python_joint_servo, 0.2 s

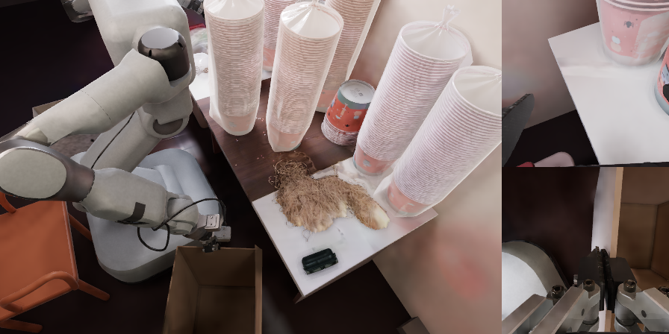R joints -151 63 58 116 60 -21 6, -18 -463 -61, 23 -12 -97, -43 -90 1, 5. L joints 105 -41 -68 -105 -40 24 37, 416 455 152, 75 -29 -59, -36 -93 1, 100. Camera -90 -791 919, 27 49 -83, 89 -45 2
right.servo_j([-2.627, 1.103, 1.018, 2.029, 1.040, -0.370, 0.099])
right.gripper.move(0.005)
left.servo_j([1.829, -0.710, -1.188, -1.839, -0.704, 0.427, 0.642])
left.gripper.move(0.100)

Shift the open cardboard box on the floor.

right.servo_j([-2.641, 1.106, 0.999, 2.046, 1.015, -0.353, 0.090])
right.gripper.move(0.000)
